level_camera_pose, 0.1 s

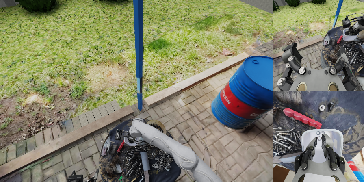R -48 1074 360, -24 97 2, 10 0 100, 14. L -286 922 136, -10 28 96, 99 0 10, 121. Camera 1115, 0 79 61, 100 0 0
R488768340476597502510500600014 L428730284490528596599500510121

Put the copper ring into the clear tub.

R488768340476597502509500600011
